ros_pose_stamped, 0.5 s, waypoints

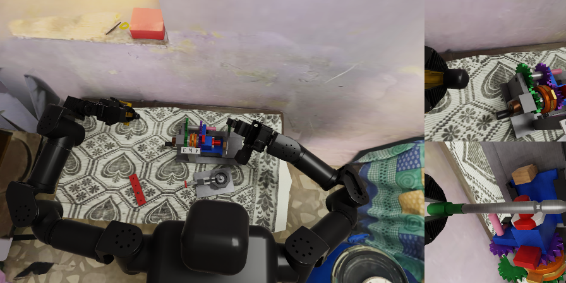R 520 -52 168, 55 43 -71, 5 84 55, 17. L 491 358 245, 28 -43 -86, -91 17 -39, 12. Camera 68 15 1243, 32 1 -95, 6 -100 1
right_pose: {position: {x: 0.5199, y: -0.0517, z: 0.1684}, orientation: {x: 0.103, y: 0.920, z: 0.266, w: 0.269}}
right_gripper: {position: 0.0169}
left_pose: {position: {x: 0.4911, y: 0.3582, z: 0.2446}, orientation: {x: 0.587, y: -0.764, z: 0.268, w: 0.020}}
left_gripper: {position: 0.0121}

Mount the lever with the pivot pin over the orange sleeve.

right_pose: {position: {x: 0.6054, y: 0.0530, z: 0.1686}, orientation: {x: 0.116, y: 0.871, z: 0.410, w: 0.244}}
right_gripper: {position: 0.0000}
left_pose: {position: {x: 0.4821, y: 0.2140, z: 0.2585}, orientation: {x: 0.572, y: -0.662, z: 0.407, w: 0.263}}
left_gripper: {position: 0.0000}
